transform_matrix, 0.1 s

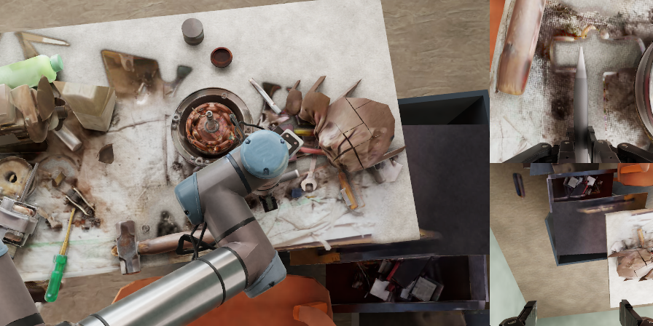R 375 -504 433, 48 -1 -88, 1 100 0, 88. L 481 -32 33, 0 0 -100, 93 36 0, 17. Camera 274 -12 1276, 20 1 -98, 5 -100 0
right matrix: -0.878 0.010 0.479 0.375 0.008 1.000 -0.005 -0.504 -0.479 0.000 -0.878 0.433; gripper: 0.088
left matrix: -0.365 0.931 0.000 0.481 0.931 0.365 -0.001 -0.032 -0.001 0.000 -1.000 0.033; gripper: 0.017

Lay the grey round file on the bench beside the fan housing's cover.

right matrix: -0.878 0.010 0.479 0.375 0.008 1.000 -0.005 -0.504 -0.479 -0.001 -0.878 0.433
left matrix: -0.415 0.910 -0.001 0.483 0.910 0.415 0.000 -0.029 0.000 -0.001 -1.000 0.028; gripper: 0.000
